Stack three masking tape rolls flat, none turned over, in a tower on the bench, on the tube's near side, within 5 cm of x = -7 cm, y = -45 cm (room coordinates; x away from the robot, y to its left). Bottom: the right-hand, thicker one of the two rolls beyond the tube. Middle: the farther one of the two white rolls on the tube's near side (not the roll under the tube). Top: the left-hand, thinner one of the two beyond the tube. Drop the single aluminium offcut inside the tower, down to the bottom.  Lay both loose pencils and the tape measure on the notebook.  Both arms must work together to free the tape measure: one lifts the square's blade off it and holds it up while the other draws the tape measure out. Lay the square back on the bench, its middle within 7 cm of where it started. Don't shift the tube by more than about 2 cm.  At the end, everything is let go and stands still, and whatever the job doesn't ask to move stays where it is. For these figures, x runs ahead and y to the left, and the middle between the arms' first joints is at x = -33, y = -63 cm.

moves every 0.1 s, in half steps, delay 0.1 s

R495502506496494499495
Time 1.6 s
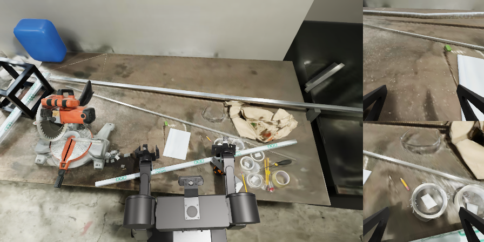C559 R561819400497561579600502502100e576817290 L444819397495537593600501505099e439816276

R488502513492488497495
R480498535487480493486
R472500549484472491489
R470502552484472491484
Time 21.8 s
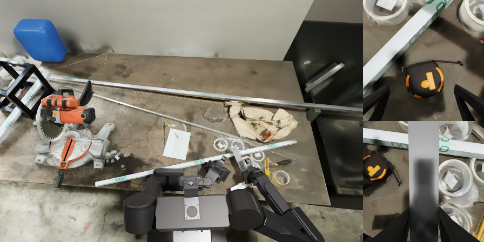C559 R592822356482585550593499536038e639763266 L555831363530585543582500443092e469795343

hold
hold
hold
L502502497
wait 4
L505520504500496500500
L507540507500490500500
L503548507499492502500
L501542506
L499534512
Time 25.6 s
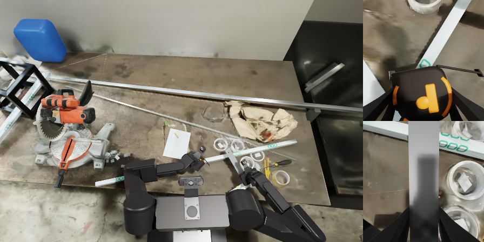C559 R584823354473587542584500554038e641762271 L520825376540587530566496425065e426782347

R472502519500464490490 L383478584509514501490
R478510516498464489490 L380486591509510504490
R478510516495464489490 L377494592506508505490
R485510521498466489490 L380508588506510505490
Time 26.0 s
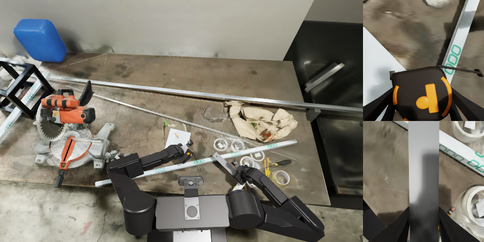C559 R576824354466589530565500576038e642762281 L502824387546585525553496415065e410772345

R486510522500466490490 L378518587505514506490e451452489
R489516519498466489490 L399540572504506508490e474478491
R486518519497466490490 L420556563505496506490
R488520521497466490490 L452556532
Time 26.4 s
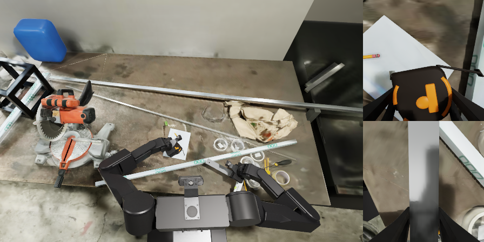C559 R571826354465592517541499591038e641765291 L487832399548585522545498410065e404767344

R483522520497466493490 L472556515499496504490
R480542520499480494490 L488542503
R476564522501494496490 L499538494
R481572513 L504518495
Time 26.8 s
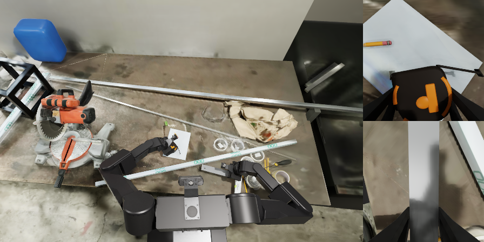C559 R567833355466594510524499597038e637770297 L482840402547585524547499412065e405768344

R492566511 L502504501
R508552513
R509542509
R504526505 L502496501
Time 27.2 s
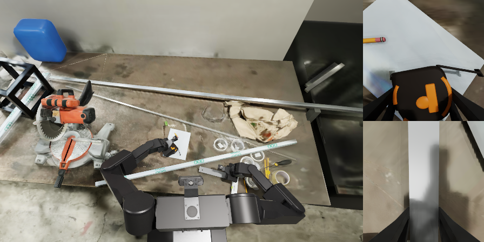C559 R565842357465593510524498597038e634777298 L482841401546585523547499412065e405769344

R502516504 L502496501
R502510504 L503496502
R502510504 L502496501
R502508504 L503496502
R502510504 L503496502
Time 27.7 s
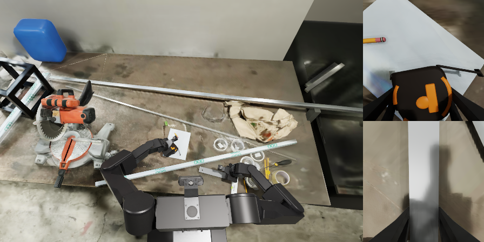C559 R566844357466593510524499597038e633777298 L482841401546585524547499412065e405769344

R500506503 L502496501
R500506503 L502496501
R500504503 L502496501
R500504503 L500496503
R500504503 L502496501
R500504503 L502496501
R501504506 L502496501
R500504503 L502494501
L502496501
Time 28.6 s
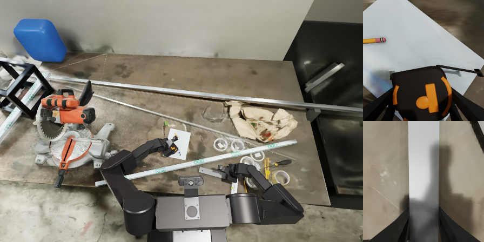C559 R566844356466594509525499597038e633778298 L482841401546585524547499412065e405769344

hold
hold
R500500503500500500520 L502496501503500500520
R500500503500500500520 L502496501503500500520
R500500503500500500518 L501496498500502500518
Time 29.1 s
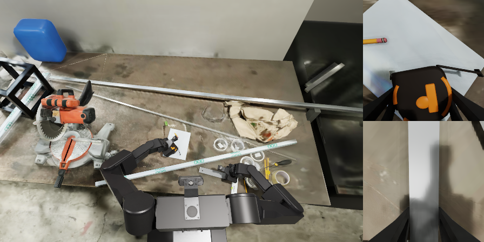C559 R566845356466594509525499597054e633778298 L482841402546585525547500412081e405769344

L501496498
hold
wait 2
R500468503 L501470498
R498436503 L501442498
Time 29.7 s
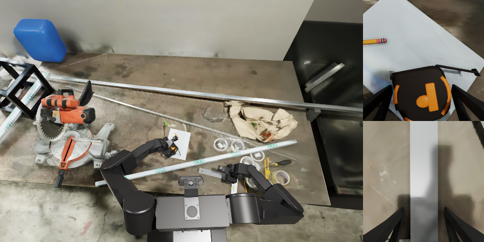C559 R566844356466594507525502597057e634776299 L482841401545586523547499412084e404768344

R504402515506500502500 L491410496502496497500
R521386530508504499500 L470392501506490499500
R532414541510518497500 L427416489504478501493
R527444541509530501500 L408444473502470501493
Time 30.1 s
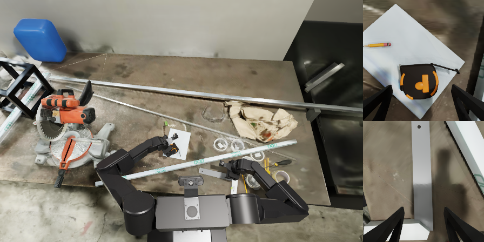C559 R568828361467594512532499595057e636771299 L479826399544586526553499415081e398764340

R532468538503536502494 L393474453498470503492
R541474539503536500494 L393492440496474502500e427490406
R549484545502538501493 L391504436494474501493e432488402
R555488554502538501500 L390500443497472500500
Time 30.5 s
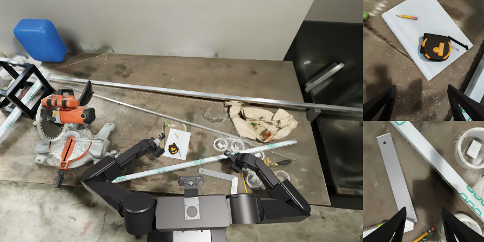C559 R574821371469592524556497583049e637770298 L459823391536587533570498429070e385759326

R563498560499540502495 L385496447498470503493
R561498566500540503500 L385496447496468505500
R557494578502540504500 L388500444495468504493
R556492582504540505500 L390500443495470504495
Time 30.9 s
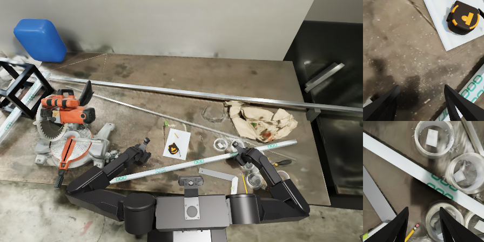C559 R586822383477592532577497564044e636772300 L437823383527588539585498447061e375753311

R558496584505542504494 L388500444496472505493
R559500579503542502494 L386500445496474505500e471446427
R552504572503540502494 L384506446494472505493e476448434
R549506565503542502500 L384512449495468504500
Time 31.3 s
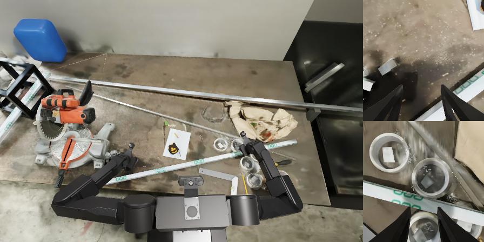C559 R597822399485591540592498539036e632777305 L418824373519589541593497464051e370745299

R538512550502540504495 L396524462497468508493
R528514543502540504500 L404536473494468508500
R519532536502524501500 L445554490495480504500
R509546531502508501500 L466564503496492505500
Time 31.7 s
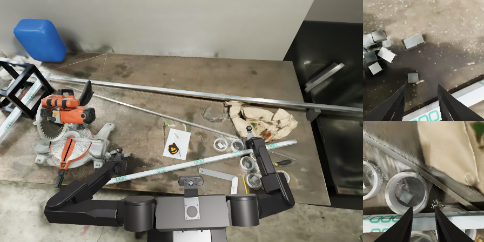C559 R602826407494590544599499515031e627782309 L403830369510590543598498482044e369741294

R511534515 L485546504
R508516503 L497526498
R503498502 L490510490
R503496502 L487508491
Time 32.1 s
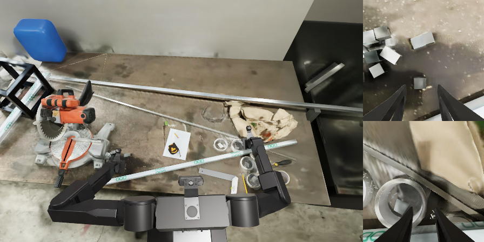C559 R604831409494590543599500513031e625784311 L402834371509590543599498483044e369745296

R503496502 L487508491
R503496502 L487508491
R503496502 L487508491
R503496502 L489506492
R503496502 L492502494
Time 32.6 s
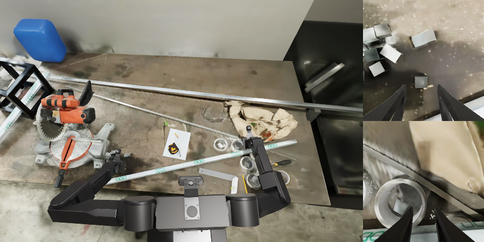C559 R604831409495590543599500513031e625784311 L402835370508590542599499483044e369745295

L496500499
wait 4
R501516506
R499534512
R496542509
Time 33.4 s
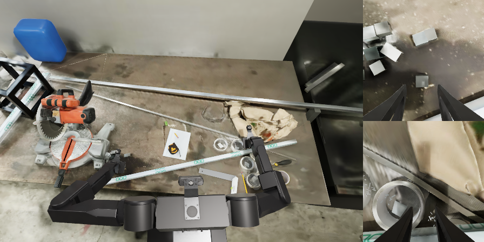C559 R605832411496589545599498513031e624784312 L401836370508590542599499484044e369745295

R488542503
R490536503
R494534505
R493524503
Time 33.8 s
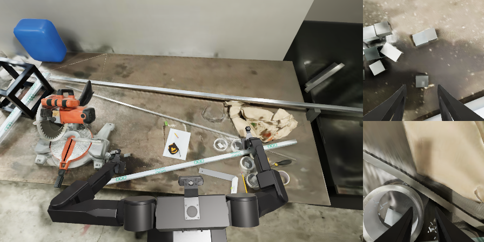C559 R605838412496589545599498513031e623785314 L401836370508590542599499484044e369745295

R491514499
R491506499
R491504499
R491504499
R491504499
R491504499
R491504499
R491504499
R493504500
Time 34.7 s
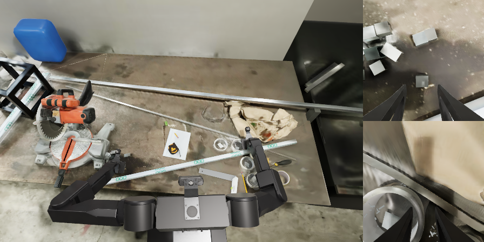C559 R604840412495590544599499513031e622786314 L401836370508590542599499484044e369745295

R496502499
hold
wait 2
R500500500500500500495
R500500500500500500495
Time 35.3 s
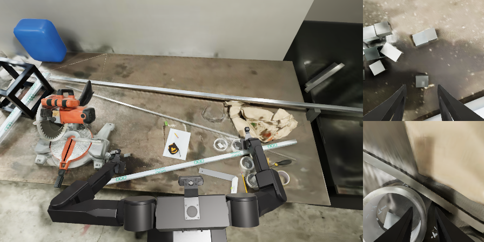C559 R604840412495590544599499513029e622786314 L401836370508590542599499484044e369745295

R500500500500500500494
R500500500500500500494
R500500500500500500494
R500500500500500500494
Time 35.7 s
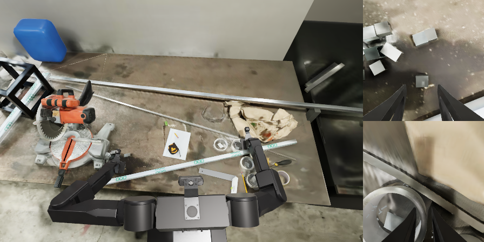C559 R604840412495590544599499513019e622786314 L401836370508590542599499484044e369745295

R500500500500500500494
R500500500500500500494
R500500500500500500495
R500500500500500500495
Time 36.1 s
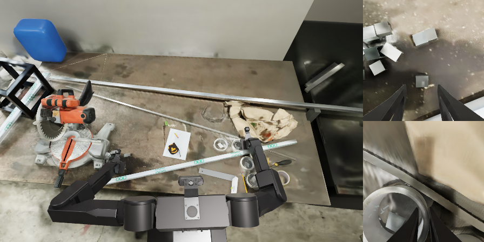C559 R604840412495590544599499513015e622786315 L401836370508590542599499484044e369745295

R500500500500500500495
R502478504500500500507
R501456508
R504422518
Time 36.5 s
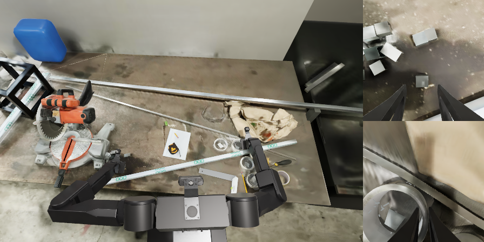C559 R603839411495591541599499513013e622785315 L401836370508590542599499484044e369745295

R505398528506500502500
R494380525509496501500
R476382512507492500500
R433414491507484500500
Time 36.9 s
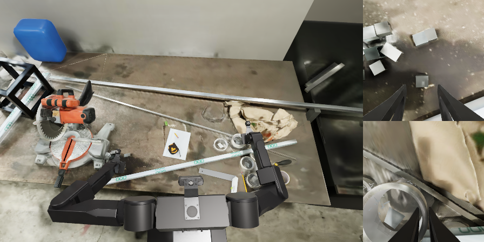C559 R600822414494591540599500516013e623783318 L401836370508590542599499484044e369745295

R406444477509480501500
R389470462504478501500
R379492452502480501500e488514503
R373506448500478503500e485514504
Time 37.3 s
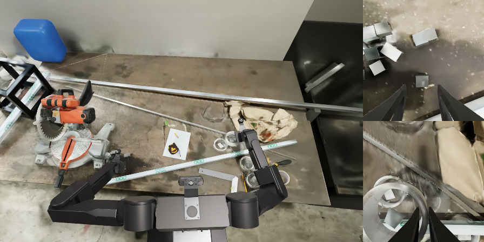C559 R582813410489590543597499525013e621783319 L401836370508590542599499484044e369745295

R380506444498476499500
R383504448500478500500
R375504445500476503500
R382506442499478502500e473514520
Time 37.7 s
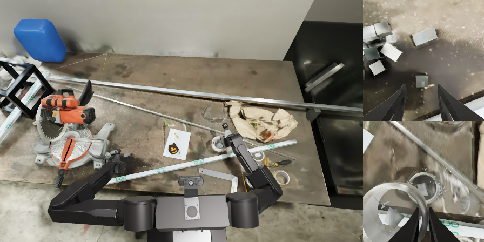C559 R560813402485590541592498538013e616787323 L401836370508590542599499484044e369745295

R384506442498480503500e474508526
R389500445500478500500
R382486455505478504500
R380490451504478505500
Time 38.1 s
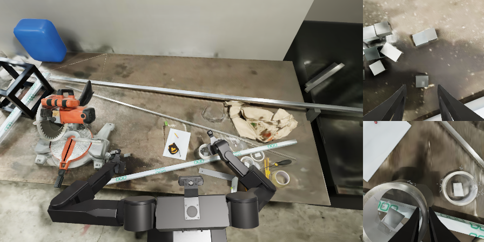C559 R538816391480591537587499549013e609791327 L401836370508590542599499484044e369745295

R385494447502478504500e451508541
R389496445500478503500e452500547
R395494447503476500500
R390496443503478502500
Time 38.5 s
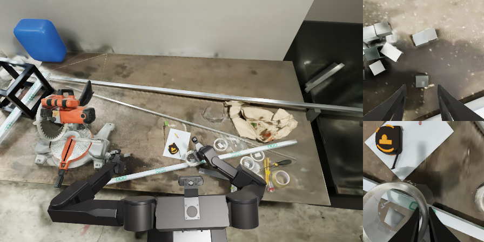C559 R517817382476590535580498560013e597794334 L401836370508590542599499484044e369745295

R390500438500476503500
R395504437499478504500e434506534
R400508438500480503500e433500535
R404512438501480498500
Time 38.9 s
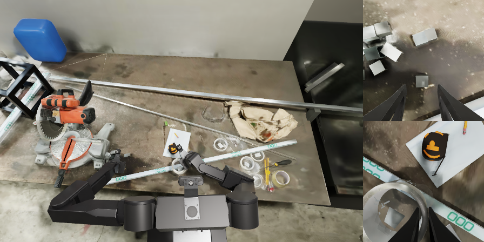C559 R496818369469590531570499572013e583798338 L401836370508590542599499484044e369745295

R401520439500482500500
R408542439496480499500
R420560443497480498500e439508503
R451584455495490496500e463510493
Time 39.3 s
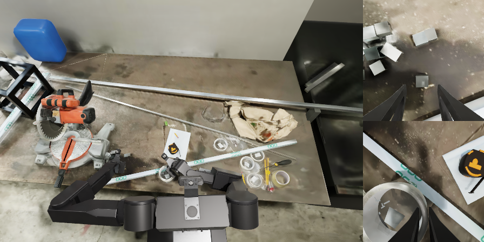C559 R476822360463588529560498580013e570799341 L401836370508590542599499484044e369745295

R473592469495494494500
R495576487494502495500
R503566482491502496500
R503548482492500497500
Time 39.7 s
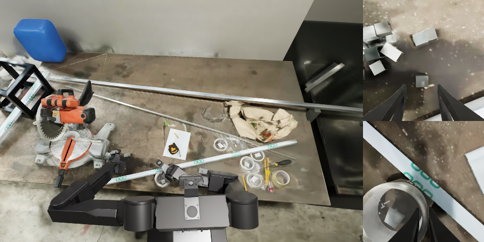C559 R473835358464589529558497581013e566801340 L401836370508590542599499484044e369745295

R504540488494500498500
R503528485494500498500
R507522483492502497500
R503514485
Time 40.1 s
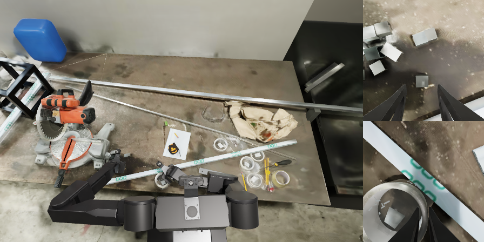C559 R472838358464589528558497581013e566802338 L401836370508590542599499484044e369745295

R503514485
R503514485
R503514485
R503514485
R503510490
R502504497
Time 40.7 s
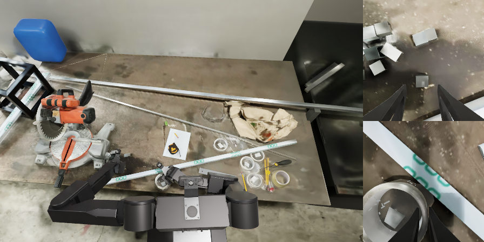C559 R473839356465590527558499581013e566802338 L401836370508590542599499484044e369745295

hold
hold
R501502498500500500514
R501502498500500500514
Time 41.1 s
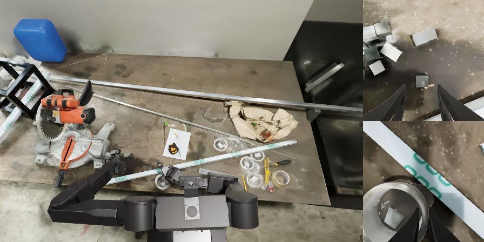C559 R473840356465590526558499581018e566803337 L401836370508590542599499484044e369745295

R500502500500500500508
hold
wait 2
R502470501
R502440501
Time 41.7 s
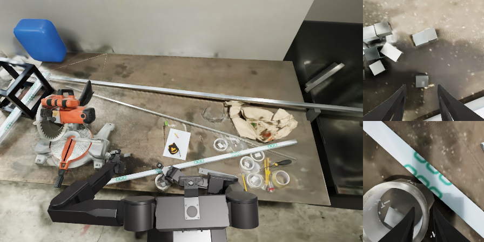C559 R474840355467591525559499581026e566802338 L401836370508590542599499484044e369745295

R509408511504504505500
R521386530510510507500
R557408548511518508500
R587440553510522507500e578464529
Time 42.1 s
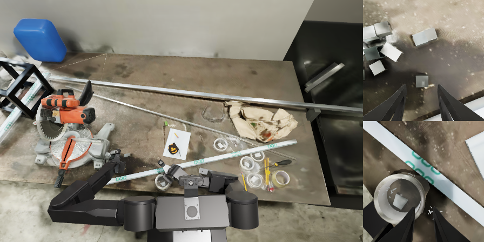C559 R478825356467591526564502577026e570800340 L401836370508590542599499484044e369745295

R618474558507524500500e605458521
R616476558508516499500
R607476547506520502500
R609478547506528502500
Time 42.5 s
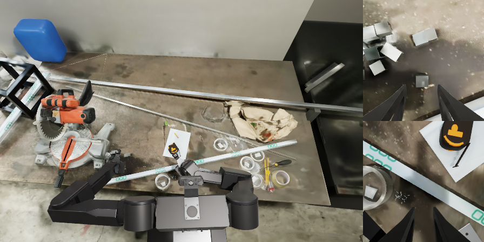C559 R501824366473591532576499565026e587794340 L401836370508590542599499484044e369745295

R614484537503528502500
R614492523502526501500e594462476
R619492516503526500500e594456472
R616486517504522498500
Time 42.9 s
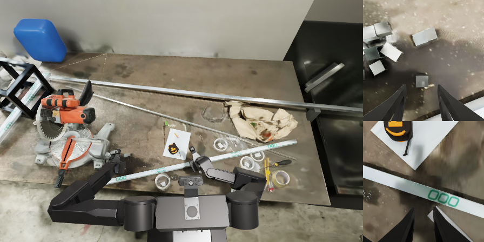C559 R524824372480590538588499548026e604788335 L401836370508590542599499484044e369745295

R614484513503524502500
R617490508502524501500
R619492502501522498500
R618488504503522500500
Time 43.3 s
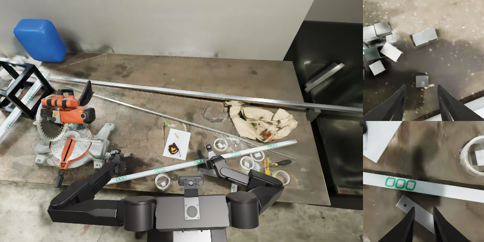C559 R547823374487590541595499532026e620781325 L401836370508590542599499484044e369745295

R617488498503522500500
R620488498504524498500
R618488496503524500500
R617488498503524500500
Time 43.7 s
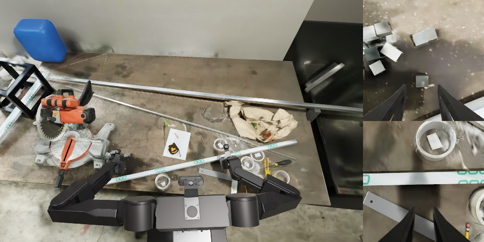C559 R570823373492590542599501515026e633771312 L401836370508590542599499484044e369745295

R622488499502524497500
R623490500504522495500
R628496503502522494505
R631502503500522493505e529442447
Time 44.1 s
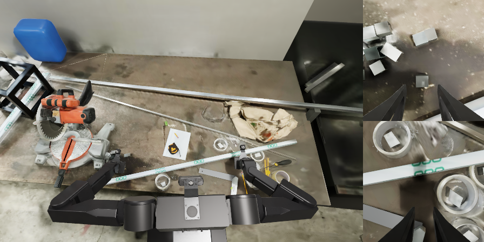C559 R591823372498590543600502501028e642760300 L401836370508590542599499484044e369745295

R627510508502528494500e517464456
R621524506501534496500
R582538512501520496500
R550550516501508496500
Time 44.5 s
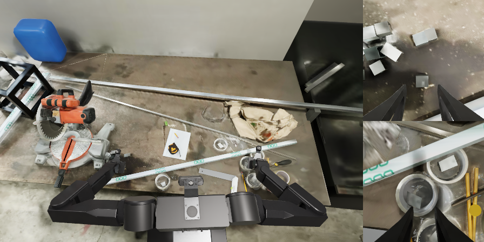C559 R612828373507590544599500484030e644755294 L401836370508590542599499484044e369745295

R523534512
R504516505
R497496508
R499494509
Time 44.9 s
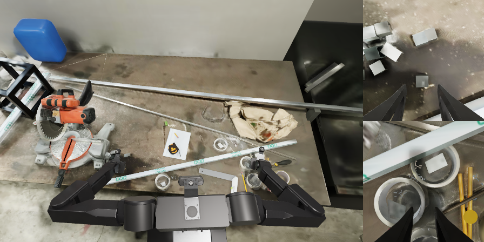C559 R615832374508590543598500481030e644757293 L401836370508590542599499484044e369745295

R499494509
R499494509
R499492509
R499494509
R498496506
R498496506
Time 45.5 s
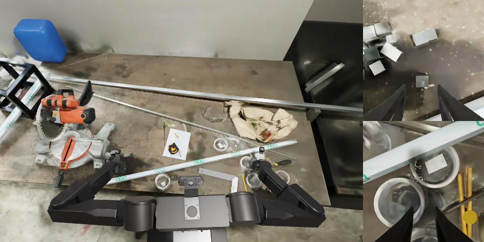C559 R615832374509590543598499482030e644757293 L401836370508590542599499484044e369745295

R498496506
R498496506
R498496506
R496496505
R496496505
R498496503
R498498503
R498498503
R498498503
R498498503
R498498503
hold
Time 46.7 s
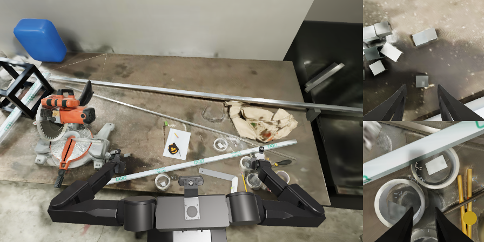C559 R615832374509590544598499482030e643758294 L401836370508590542599499484044e369745295

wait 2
R499516504
R499532509
R503540507
R506536505
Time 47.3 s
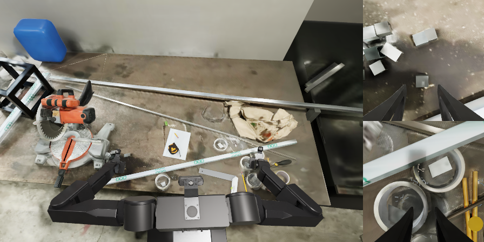C559 R614837376508589544599500483030e642760294 L401836370508590542599499484044e369745295

R510528507
R507528507
R508518503
R506508499
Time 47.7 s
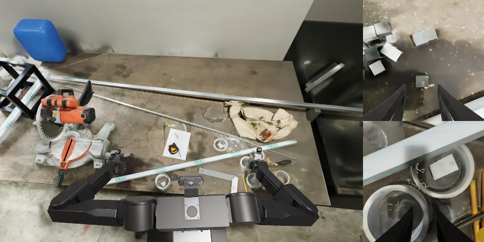C559 R614841377508590544598500482030e641764295 L401836370508590542599499484044e369745295

R506500499
R506500499
R506500499
R506500499
R506500499
R506500499
R506500499
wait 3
R500500500500500500495
R500500500499500502495
R501500498500500500494
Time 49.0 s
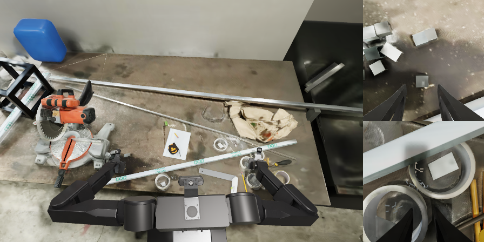C559 R615842377508590544598500483025e641764295 L401836370508590542599499484044e369745295

R503500500500502500494
R500502497497500500494
R498500499497500500494
R502498501500502500494
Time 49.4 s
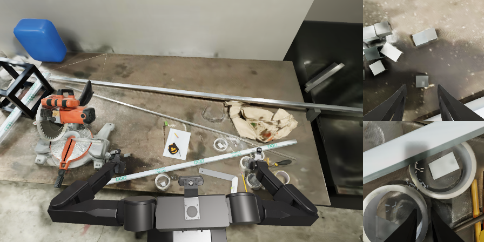C559 R615842377508590543598500483016e641764295 L401836370508590542599499484044e369745295

R500498503502500501494
R499498502500500500495
R501500498500502500495
R499498502500500500495
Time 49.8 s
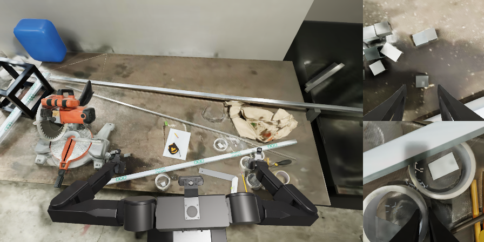C559 R615842377508590543598500482011e641764295 L401836370508590542599499484044e369745295

R498500499500500500495
R500476497500500500507
R500452490
R499420484
